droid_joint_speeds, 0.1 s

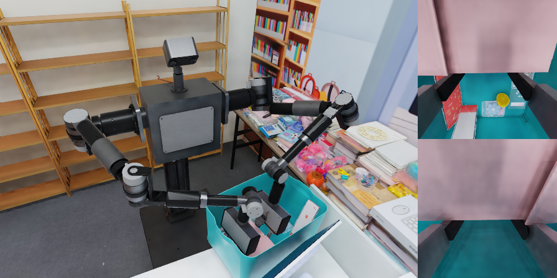R joints -11 111 -3 -48 77 92 -30, 516 38 100, 3 -17 -99, 99 17 0, 54. L joints -20 68 41 -115 -95 44 -4, 489 184 102, 1 -15 -99, -98 -17 2, 62. Torso joints 530. Base. Camera 985 -261 997, -76 32 -56, 39 92 0

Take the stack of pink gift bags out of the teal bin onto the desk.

[0.27, -0.02, 0.17, -0.13, 0.15, 0.26, 0.04, 0.34, -0.29, -0.10, -0.24, -0.09, -0.44, 0.29, 0.19, 0.25, 0.000, 0.000, 0.000, 0.00]
